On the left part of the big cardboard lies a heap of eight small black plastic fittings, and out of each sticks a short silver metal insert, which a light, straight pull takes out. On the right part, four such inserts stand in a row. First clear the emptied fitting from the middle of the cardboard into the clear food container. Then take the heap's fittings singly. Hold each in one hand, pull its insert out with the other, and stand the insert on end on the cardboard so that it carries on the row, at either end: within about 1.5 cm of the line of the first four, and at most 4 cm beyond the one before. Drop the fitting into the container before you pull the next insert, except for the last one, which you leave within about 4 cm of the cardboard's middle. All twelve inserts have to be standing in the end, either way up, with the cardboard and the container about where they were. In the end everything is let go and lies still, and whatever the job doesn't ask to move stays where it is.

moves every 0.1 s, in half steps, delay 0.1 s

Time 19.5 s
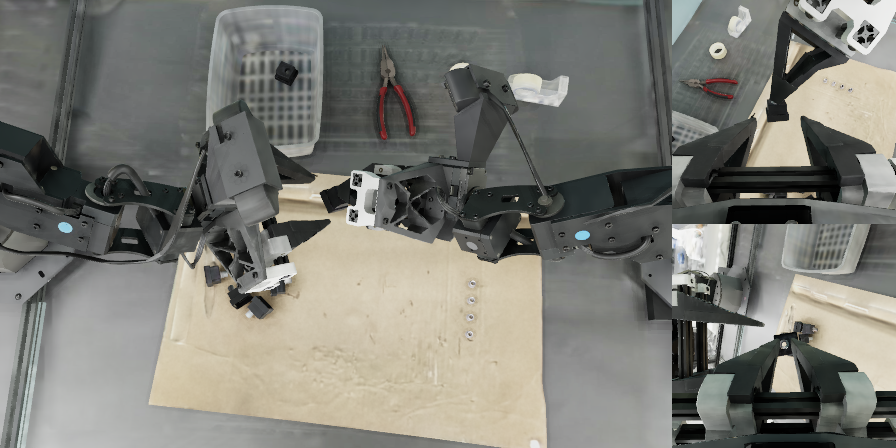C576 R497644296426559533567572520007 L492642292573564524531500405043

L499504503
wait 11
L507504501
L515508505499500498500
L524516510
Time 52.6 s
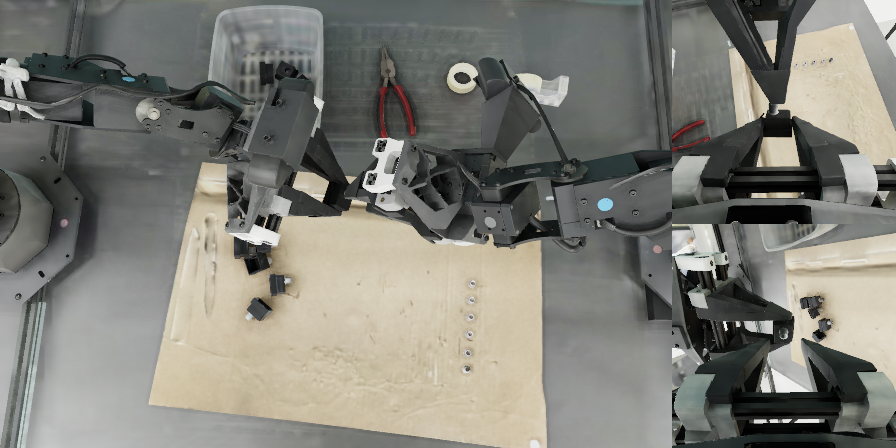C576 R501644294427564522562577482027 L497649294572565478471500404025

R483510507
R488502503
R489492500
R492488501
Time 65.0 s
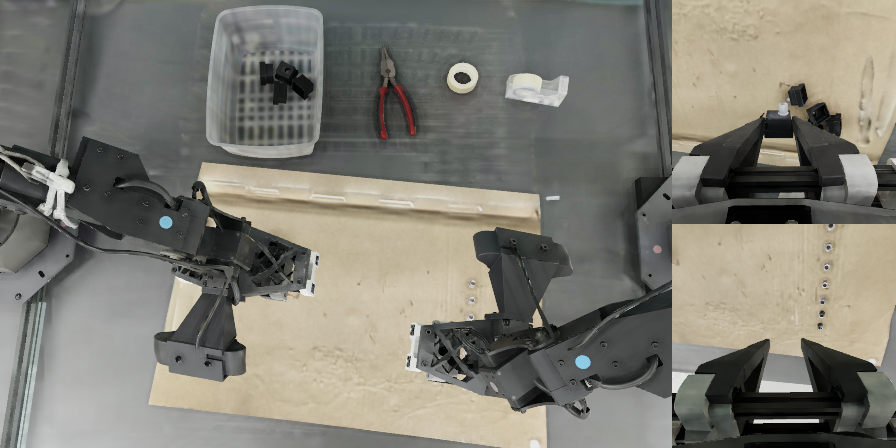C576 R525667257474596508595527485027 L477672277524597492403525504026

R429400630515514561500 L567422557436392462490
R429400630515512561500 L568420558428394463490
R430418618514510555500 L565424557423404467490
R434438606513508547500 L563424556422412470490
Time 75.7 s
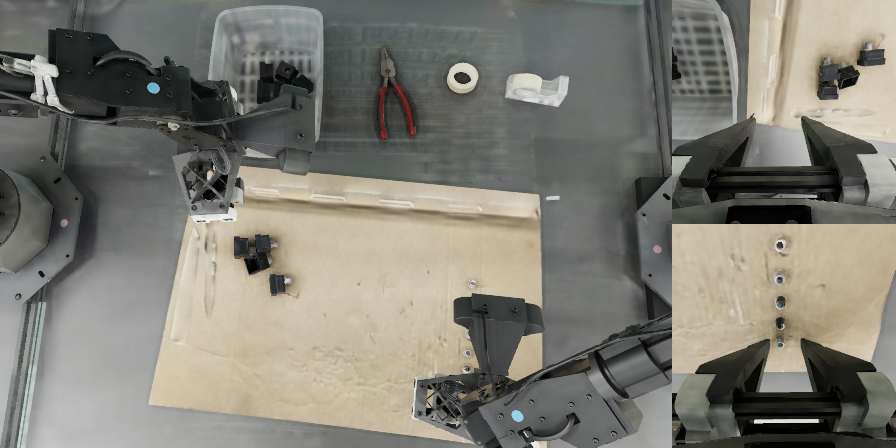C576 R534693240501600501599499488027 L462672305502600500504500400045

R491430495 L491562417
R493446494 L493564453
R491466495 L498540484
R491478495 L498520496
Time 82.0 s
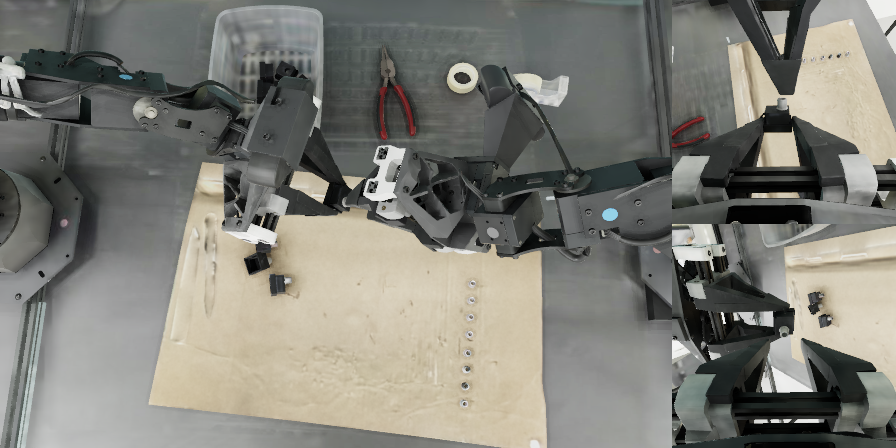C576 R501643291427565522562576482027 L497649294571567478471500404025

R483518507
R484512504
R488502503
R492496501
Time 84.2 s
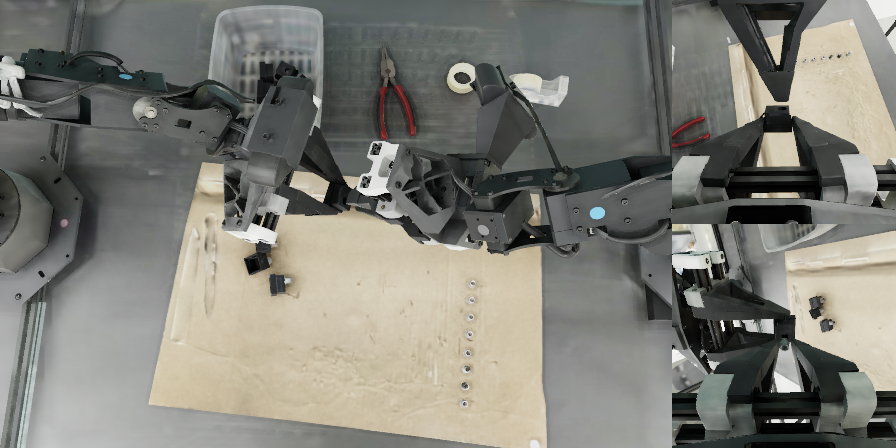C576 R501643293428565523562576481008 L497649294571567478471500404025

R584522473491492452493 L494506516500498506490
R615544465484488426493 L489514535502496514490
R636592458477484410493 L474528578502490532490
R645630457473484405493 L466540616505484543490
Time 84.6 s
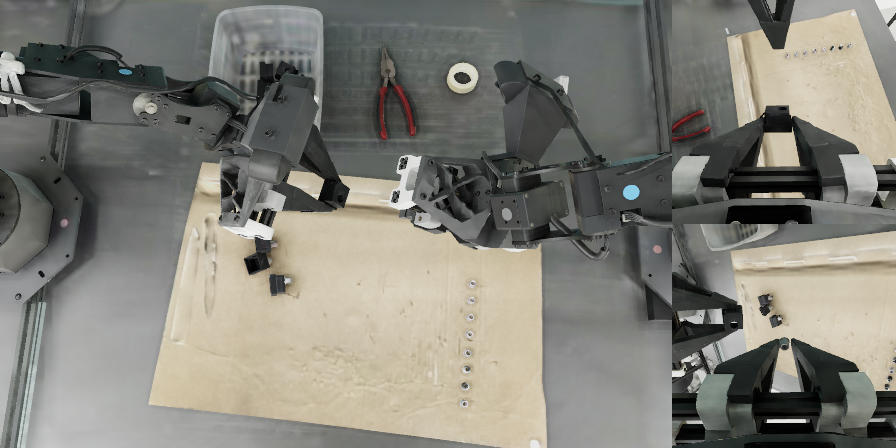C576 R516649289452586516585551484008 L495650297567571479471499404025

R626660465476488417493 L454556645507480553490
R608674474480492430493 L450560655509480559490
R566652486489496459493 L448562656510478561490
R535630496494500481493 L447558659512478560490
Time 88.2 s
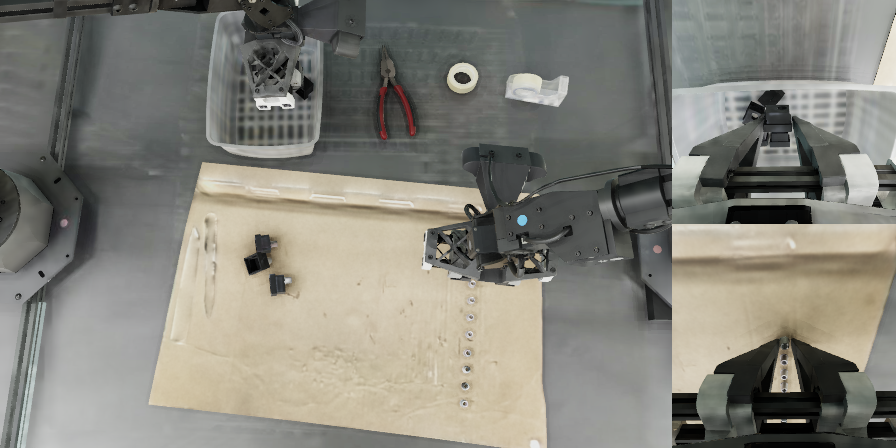C576 R539696283500600500599500488008 L479683347513599501497501400030

L495508489
L494506492
L496506491
L500504494
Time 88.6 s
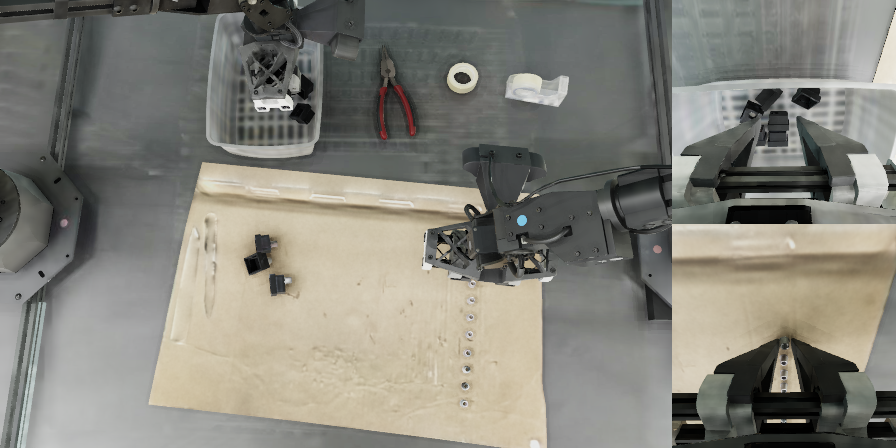C576 R539696283500600500599500488008 L479684347512599500497500400035

L500500496
L501476497
L500454500
L504426494
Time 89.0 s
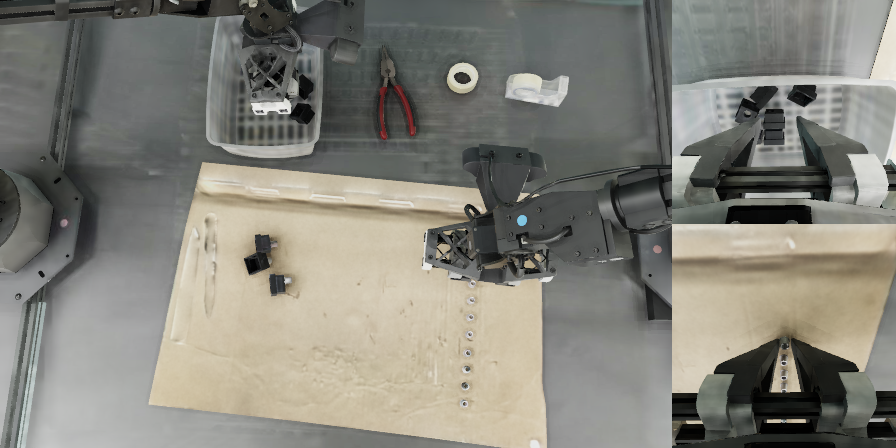C576 R539696283500600500599500488008 L477684346509600498496499400035

L510400487502498495500
R502502499499498498521 L511418454503496497500
R502502499499498498521 L508448421504494498500
R498498501500500500515 L505468378503494503500
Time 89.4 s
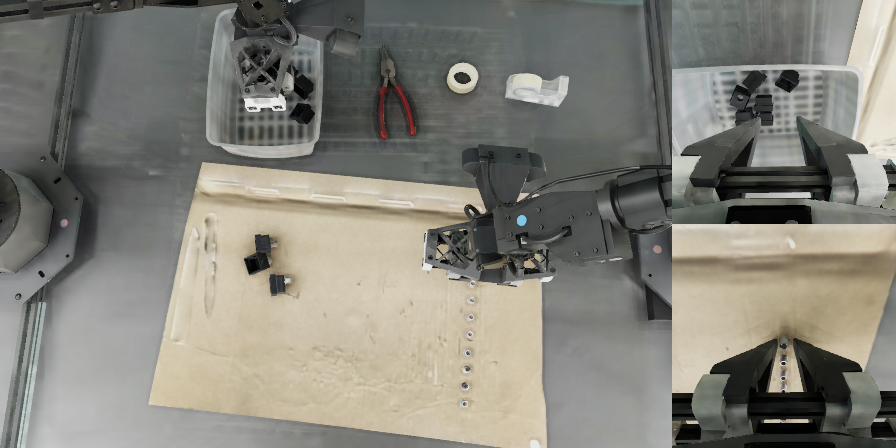C576 R539696283500600499599500489019 L477674340507600498498498400035

L498480349500492506500
R499476503 L493486338499492509500
R498456501 L491486334500492511500
R494432500 L490486337502490510500
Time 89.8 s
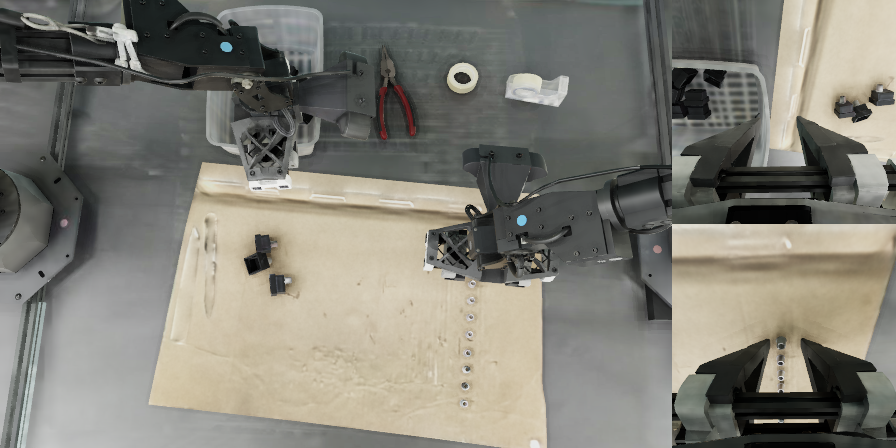C576 R540695283502600499599498489027 L477672314501600498504498400035

R489420500 L490488337502490510500
R487434501 L493514360500492506500
R487452501 L499540379500494504500
R489470500 L504560422500494504500
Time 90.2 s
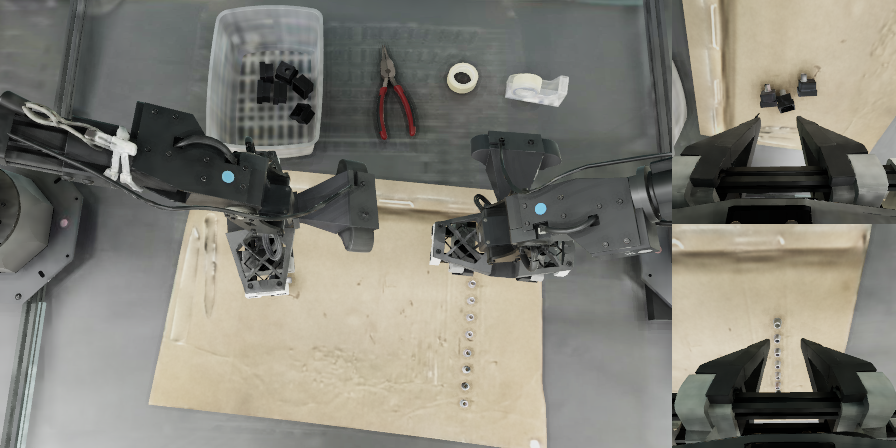C576 R540685283502600499599498489027 L474674286494600498509499400035

R487480501 L503570455
R487484501 L504544483
R487488501 L502522499
R487488501 L501506502
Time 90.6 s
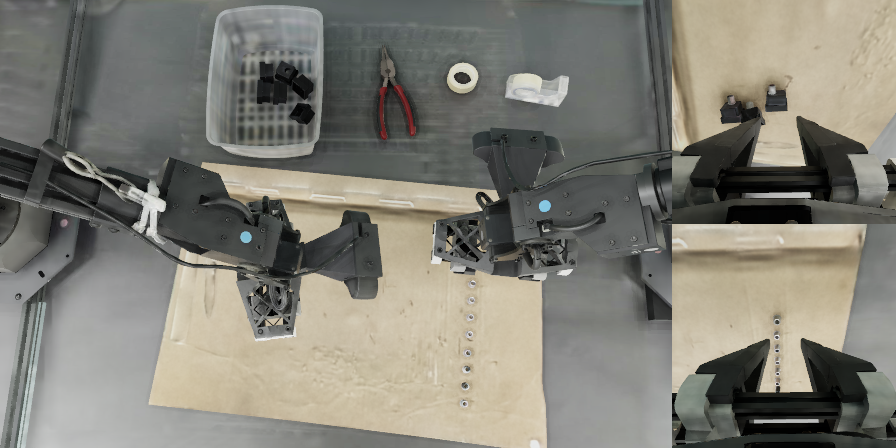C576 R540684283502600499599498489027 L475683277493600498510499401035

R489490500
R494494500
R496496502
hold
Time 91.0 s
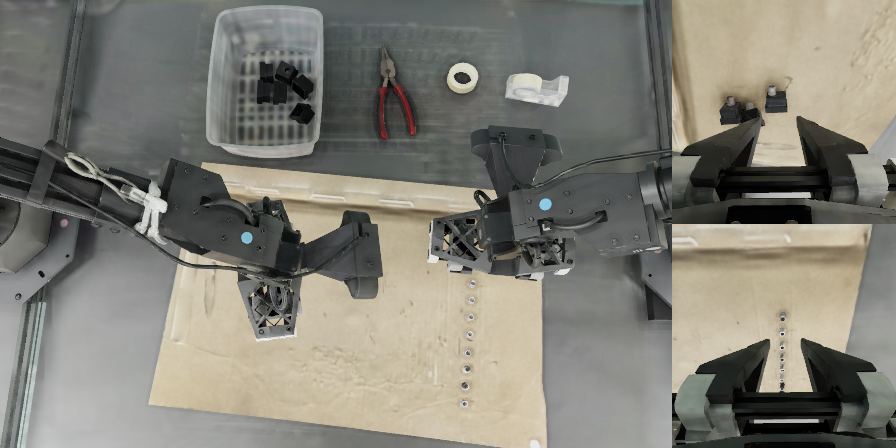C576 R539682283500600500599500489027 L475683277493600498511499401035

hold
hold
hold
L496516502
L491528504
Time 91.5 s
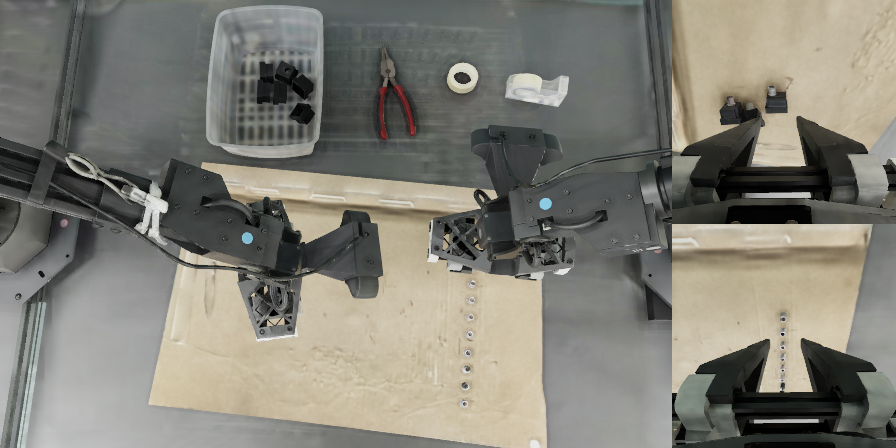C576 R539682283500600499599500489027 L475684277493600498511499401035

L491546504
L494554500
L498550501
L502538499
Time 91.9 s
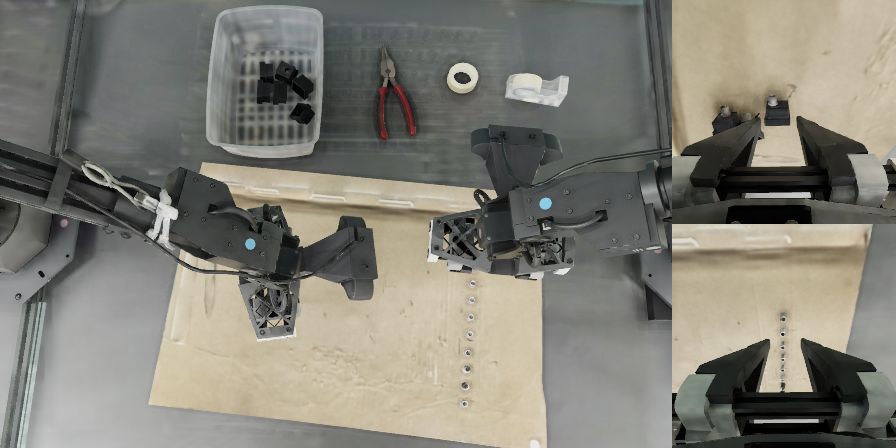C576 R539682283500600499599500489027 L474692278493600498511499401035

L502520499
L502508499
hold
hold
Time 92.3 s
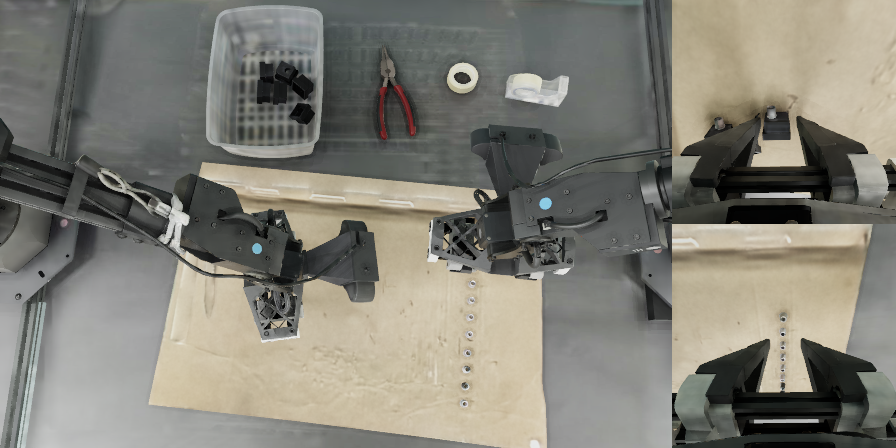C576 R539682283500600499599500489027 L474695278493600498511499401035

hold
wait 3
L499500498500500500465
L499498498502500499465
L499500498500500500476
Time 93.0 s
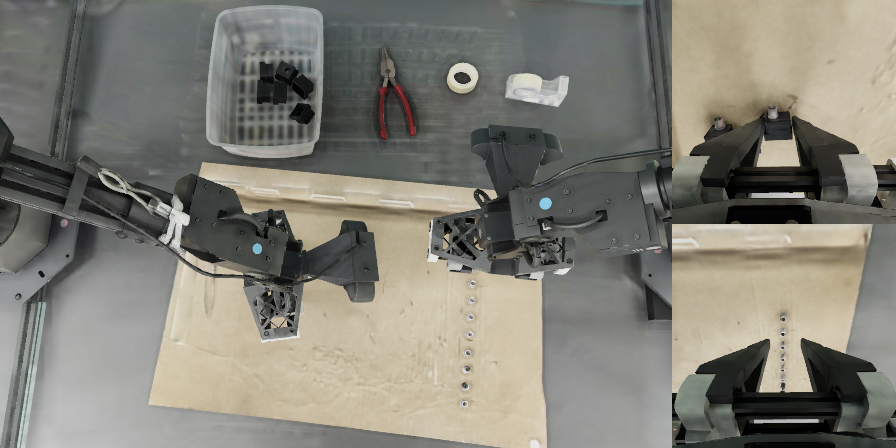C576 R539682283500600499599500489027 L474695278493600499511499401025

L500500500500500500476
L500500500500500500476
R496494500502500504500
R492490501502500506500
R463454509507506527500 L500474500
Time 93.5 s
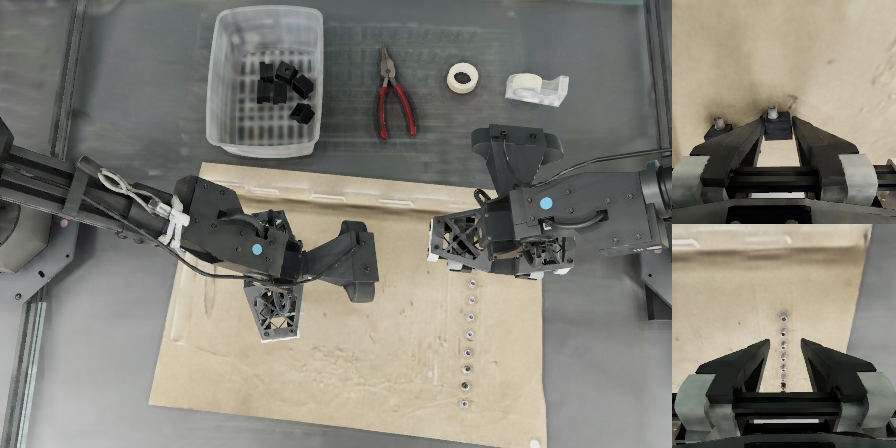C576 R539682283499600500599501488027 L474695278493600499511500401025

R436420518513510547500 L500448500
R410384523518512564500 L519400509496506484490
R395366524520510574500 L542360517492514464490
R387358526521510580500 L573344539486526436490
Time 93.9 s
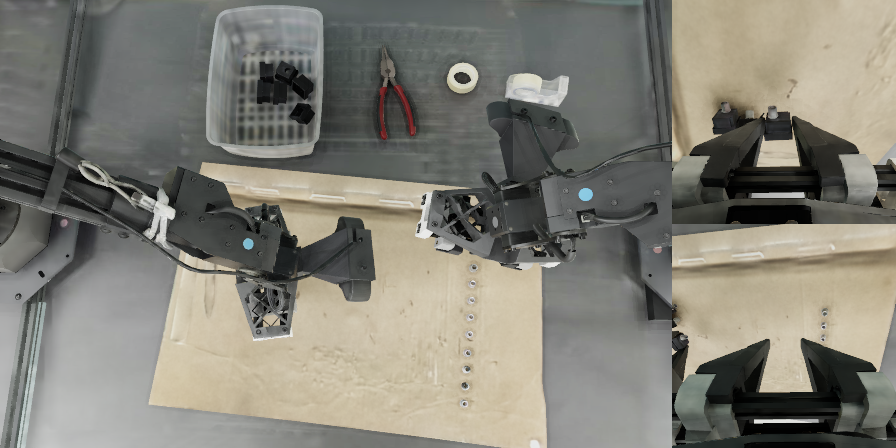C576 R527667287472595509593530480027 L474687278494600498508499400025

R385360524521508580500 L591346562483534414490
R394388521518504568500 L597354576489534401490
R407416517514500555500 L595360577492532399490
R437456509511496532500 L575386560496522417490
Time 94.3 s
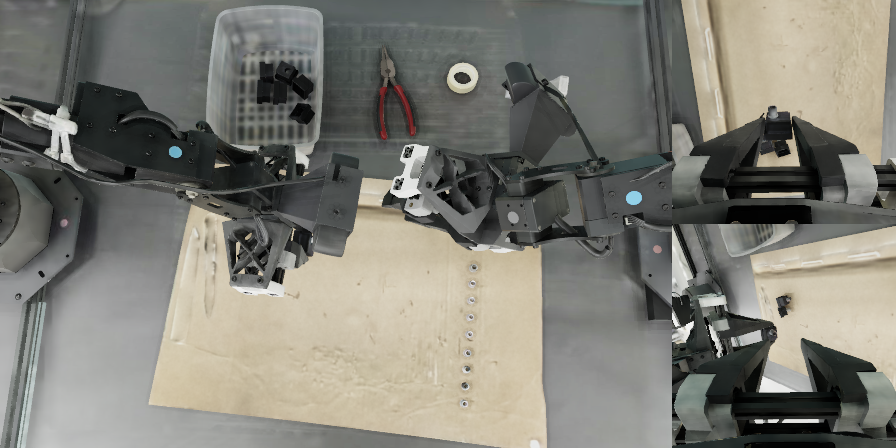C576 R509645292434572521569569477027 L489662286541590485480493402025

R460488504508496514500 L556414550498510438490
R478502500505496502500 L530450524497502467490
R488502498 L514472514496498484490
R491500499 L506486508498498494490
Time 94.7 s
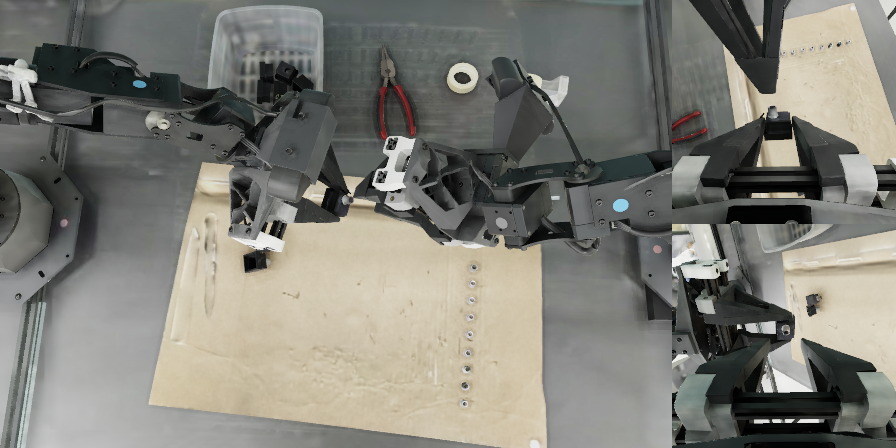C576 R503642293427565523562576480027 L497650293565573479469500405025

R494502500 L505488511
R494502500 L503488512
R494500500 L503488512
R496500502 L503488507
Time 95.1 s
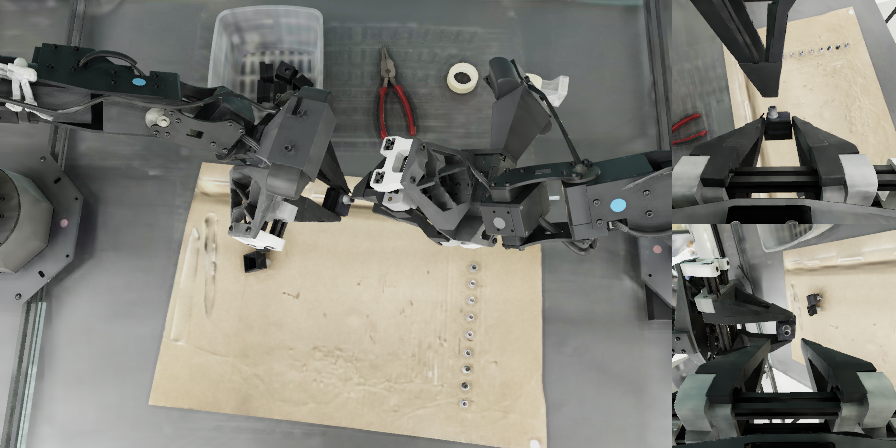C576 R503642293427565523562576480027 L497650293566572479469500405025

L502492506
L503494503
hold
L502496499
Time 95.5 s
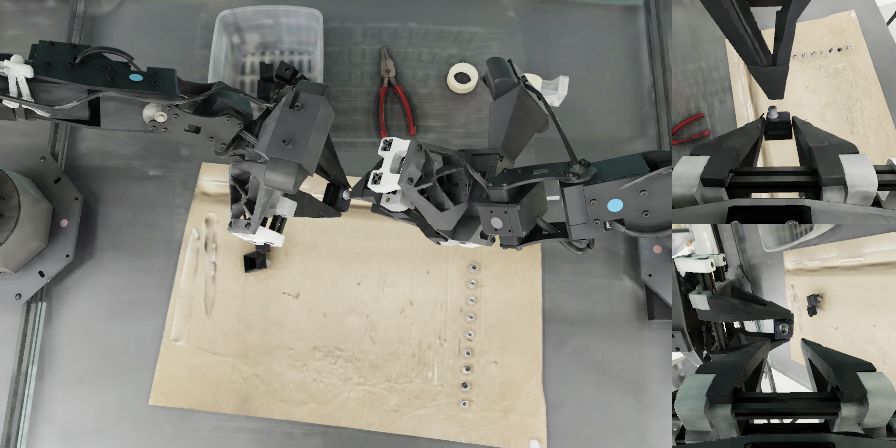C576 R502642293427565523562576481027 L497649294567571479470500405025

hold
R496506502 L503494501
R491510504 L502496499
R485518506
R480518508
R482518508
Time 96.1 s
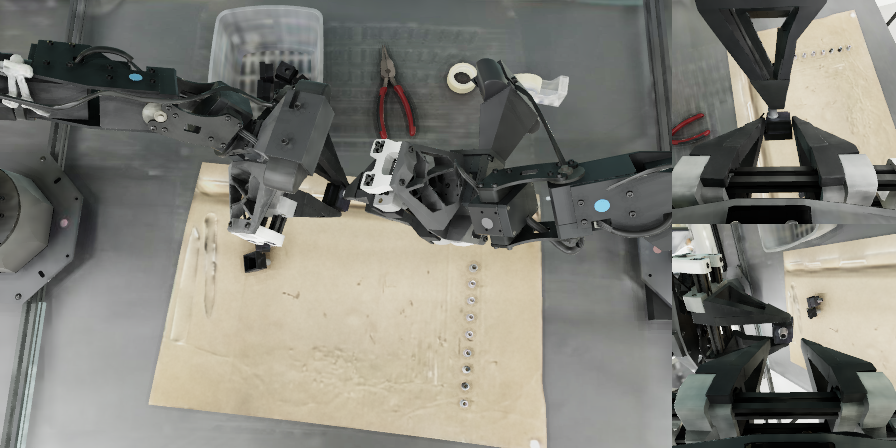C576 R500644294427565523562576482027 L497649294567571479470500405025

R484514504
R492508501
hold
hold
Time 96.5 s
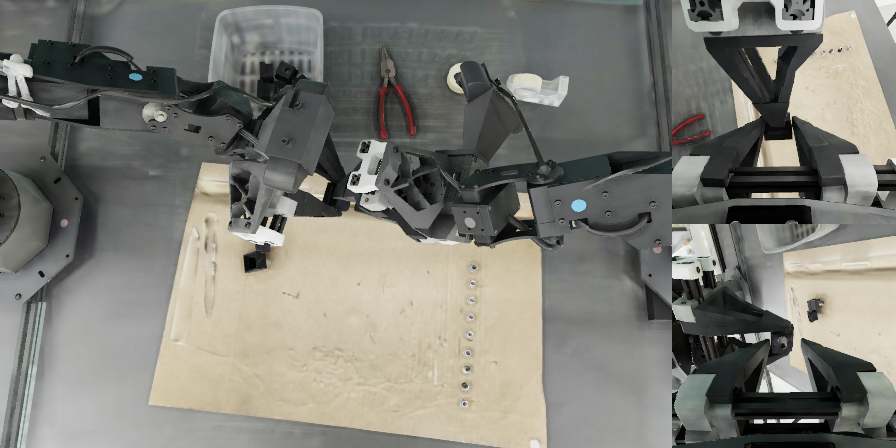C576 R498646294427565523563576482027 L498649294567571479470500405025

hold
hold
hold
hold
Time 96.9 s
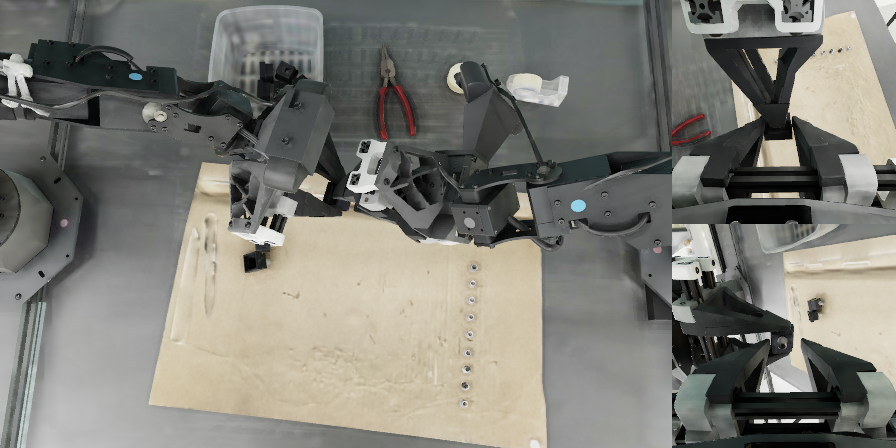C576 R498646294427565523562576482027 L498648294567571479470500405025

hold
R500500500500500500473
R500500500500500500473
R500500500500500500486
R504504498500500500493
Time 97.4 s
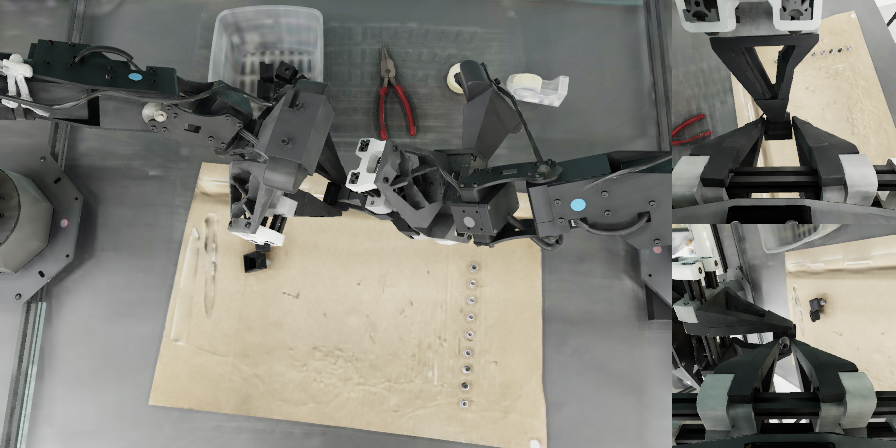C576 R498646294427564523562576482007 L498648294567571479470501405025

R503502501500500500493
R503504497500500500493
R507498497
R514496496 L500504500
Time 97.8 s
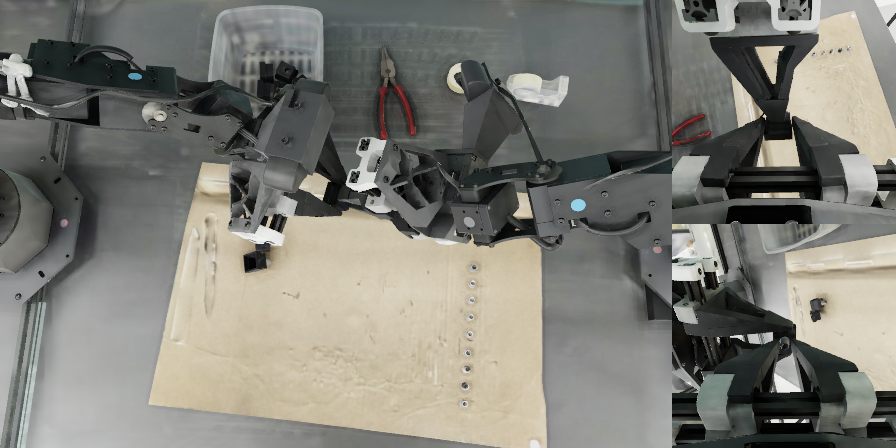C576 R497646295427564523561577481007 L498648294567571479470501405025

R520488496
R526484494
R537486491500498489493
R547492487499496481493
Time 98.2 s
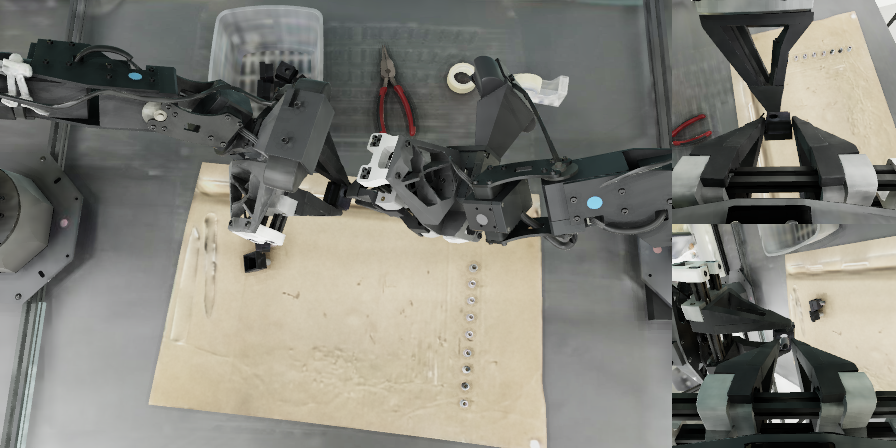C576 R501644295428565524562576481007 L498648294567571479470501405025

R585518480493492451493 L491508515500498506490
R618542477486488426493 L479516528501496513490
R640590472479486409493 L455532569503490527490
R647630473477488403493 L435544603504484542490
